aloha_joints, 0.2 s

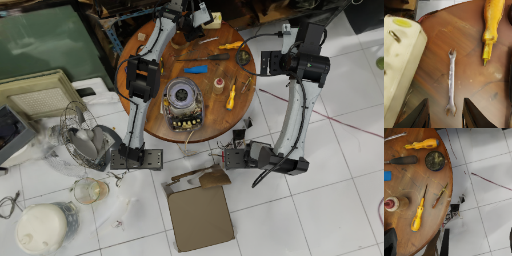R joints -12 77 98 -83 -6 -11, 279 -270 303, 47 2 -88, 2 -100 -1, 98. L joints -19 140 124 -48 30 44, 516 -36 80, 21 -60 -78, -94 -33 0, 30. Camera -89 2 1104, 19 0 -98, -1 -100 0
[-0.334, 2.447, 2.172, -0.829, 0.519, 0.775, 0.31, -0.206, 1.344, 1.706, -1.452, -0.113, -0.197, 1.00]

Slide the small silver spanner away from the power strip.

[-0.357, 2.538, 2.264, -0.827, 0.565, 0.788, 0.30, -0.206, 1.344, 1.706, -1.452, -0.113, -0.197, 1.00]
